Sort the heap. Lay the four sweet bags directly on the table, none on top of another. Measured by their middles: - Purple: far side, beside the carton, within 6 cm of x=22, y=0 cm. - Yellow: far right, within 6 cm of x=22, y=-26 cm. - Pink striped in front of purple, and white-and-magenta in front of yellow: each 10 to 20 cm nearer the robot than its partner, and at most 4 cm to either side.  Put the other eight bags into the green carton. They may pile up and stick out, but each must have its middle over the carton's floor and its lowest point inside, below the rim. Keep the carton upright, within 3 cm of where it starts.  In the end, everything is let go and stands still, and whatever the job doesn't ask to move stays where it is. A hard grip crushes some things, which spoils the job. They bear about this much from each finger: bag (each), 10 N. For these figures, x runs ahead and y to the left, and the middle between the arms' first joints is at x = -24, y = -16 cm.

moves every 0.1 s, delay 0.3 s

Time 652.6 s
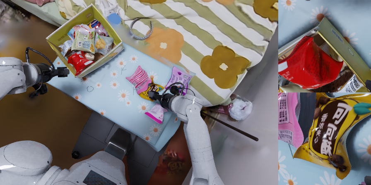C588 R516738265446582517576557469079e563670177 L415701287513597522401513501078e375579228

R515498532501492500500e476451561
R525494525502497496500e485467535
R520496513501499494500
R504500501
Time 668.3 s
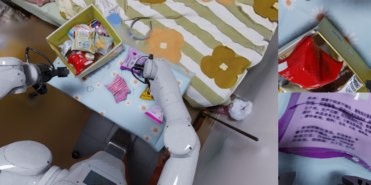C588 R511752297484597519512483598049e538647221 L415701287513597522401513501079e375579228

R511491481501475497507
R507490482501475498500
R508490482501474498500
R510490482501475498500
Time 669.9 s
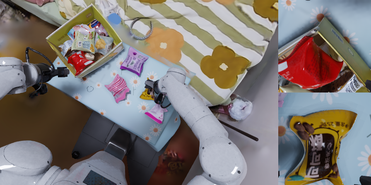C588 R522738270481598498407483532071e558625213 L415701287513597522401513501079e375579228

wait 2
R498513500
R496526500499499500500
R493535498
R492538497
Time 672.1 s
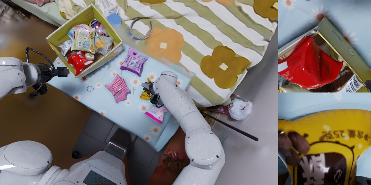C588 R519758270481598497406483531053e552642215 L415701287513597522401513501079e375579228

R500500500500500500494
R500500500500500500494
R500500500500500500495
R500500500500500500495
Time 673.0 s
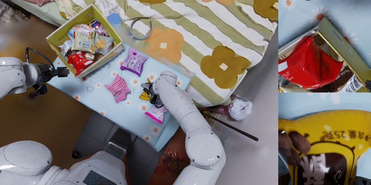C588 R518755269481598496406483531049e553640215 L415701287513597522401513501079e375579228

R503489503e506496496
R502499501e504502497
hold
hold
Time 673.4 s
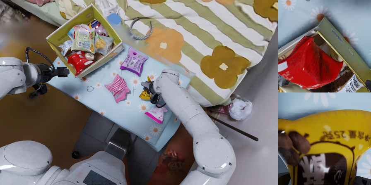C588 R518746270482598497406484531049e556634214 L415701287513597522401513501079e375579228

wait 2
R516503501
R530506503
R548510504
R555513504
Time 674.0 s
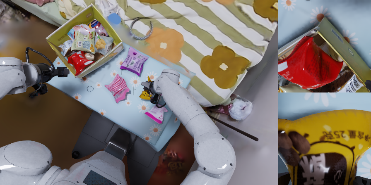C588 R519746270481598497406483530049e557635213 L415701287513597522401513501079e375579228

R554515504
R547516503
R528520501
R512523500
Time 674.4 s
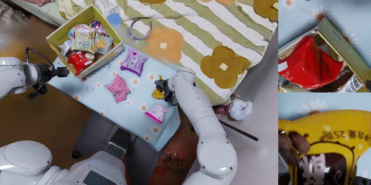C588 R537749272481598497406483530049e558638211 L415701287513597522401513501079e375579228

R499516498500500501525
R499507498500500500525
R500501499500500500515
hold
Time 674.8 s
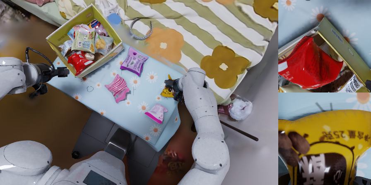C588 R547757273481598497406483531058e556644211 L415701287513597522401513501079e375579228

hold
hold
hold
hold
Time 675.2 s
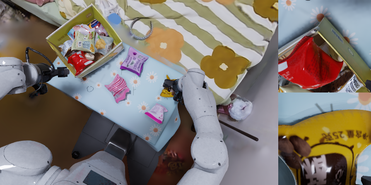C588 R547757273481598497406483531073e558643210 L415701287513597522401513501079e375579228

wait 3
R503486501
R505471501
R511461488502506498500
R513459472504512496500
R516459456505515495506
R516459451506516495506
R515460449505516495500
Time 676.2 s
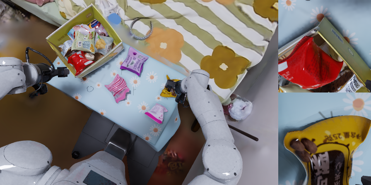C588 R549747269483599499408484537073e564636205 L415701287513597522401513501079e375579228

R515460450505517495500
R515460450506517495500
R515460450506517496500e510498416
R515460451506518495500e502509412
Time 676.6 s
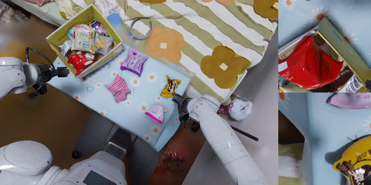C588 R558730247494599510420489559079e579622176 L415701287513597522401513501079e375579228

R515460453507518495500
R514460453507518495500
R515461453507518495500
R508476474505511498500
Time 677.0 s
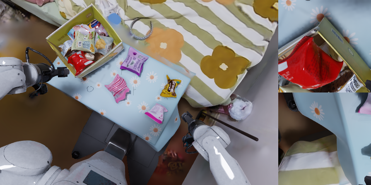C588 R565715225506598517436490576079e581623145 L415701287513597522401513501079e375579228

R502490495504504500500
R501497502
hold
hold
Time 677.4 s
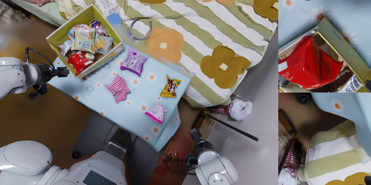C588 R569705213513597522449488585079e574631123 L415701287513597522401513501079e375579228

hold
hold
hold
hold
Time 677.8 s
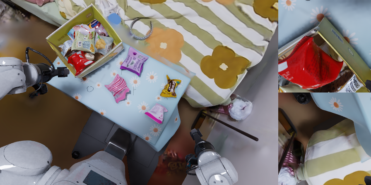C588 R569705214513597522449487585079e574631122 L415701287513597522401513501079e375579228

hold
hold
hold
hold
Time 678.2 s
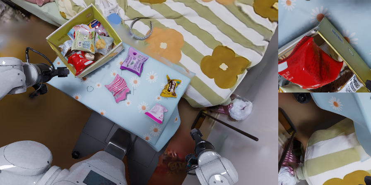C588 R569705214513597522449487585079e574631122 L415701287513597522401513501079e375579228

hold
hold
hold
hold
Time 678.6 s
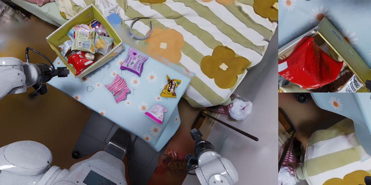C588 R569705214513597522449487585079e574631122 L415701287513597522401513501079e375579228

hold
hold
hold
hold
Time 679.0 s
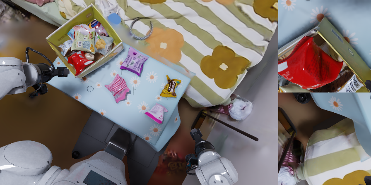C588 R569705214513597522449487585079e574631122 L415701287513597522401513501079e375579228

done
